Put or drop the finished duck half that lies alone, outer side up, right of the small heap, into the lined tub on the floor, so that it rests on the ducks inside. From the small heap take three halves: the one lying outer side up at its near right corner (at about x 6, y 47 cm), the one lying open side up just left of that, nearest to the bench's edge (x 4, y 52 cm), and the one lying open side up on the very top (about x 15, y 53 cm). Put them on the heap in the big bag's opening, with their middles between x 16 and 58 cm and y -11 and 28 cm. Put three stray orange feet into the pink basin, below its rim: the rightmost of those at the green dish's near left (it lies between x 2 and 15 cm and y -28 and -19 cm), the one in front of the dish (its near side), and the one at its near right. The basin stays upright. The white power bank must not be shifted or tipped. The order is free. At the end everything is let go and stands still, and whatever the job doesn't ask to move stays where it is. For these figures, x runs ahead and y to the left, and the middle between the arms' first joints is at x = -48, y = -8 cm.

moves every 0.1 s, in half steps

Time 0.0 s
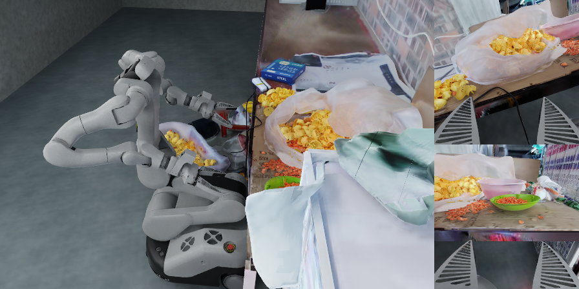C534 R500758555592539490490499401119e341712554 L519753687594531489478533408119e381696752

R514496482500496498495 L514492519498496504500
R529492465500492498495 L528486535495492507500
R552488439498488496493 L537478547493488509500
R567486423497484494493 L542476554493486511500e496550484
R578486414497482494493 L541472550493488509500e509552491
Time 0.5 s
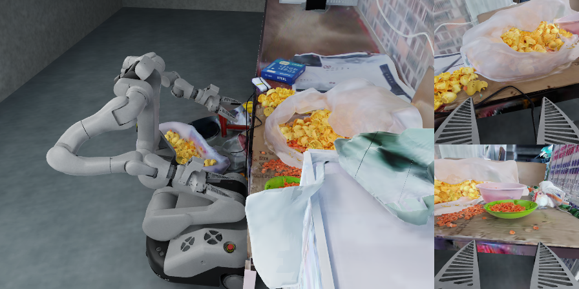C534 R511755541593536500501498400107e349720546 L527750698592539495484526405119e381701750

R581490409497484494493 L541472546495490507500
R580496414498488496493 L541474546495490507500
R576502420498490496493 L541476546495490507500
R568508435498494496493 L545472550495488507495
R561506444500496496493 L546472554495488509495e573488531
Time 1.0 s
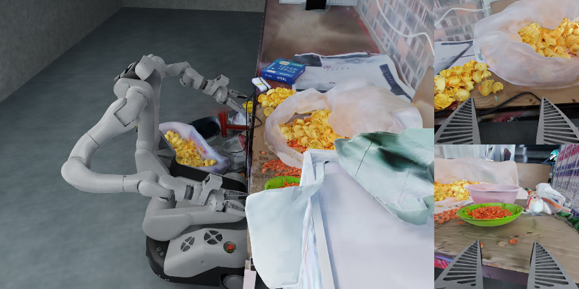C534 R529757521594534508509496401093e367728532 L536745710588547502492518402115e392707753

R545506465500498498493 L555464565495486511500e582462538
R532502477500500498493 L561466572493484515500
R517500490500498498493 L573458587491482515500
R508496499502498498493 L580452597490478517500
R502498504502500500493 L578452597490478517495e592392513
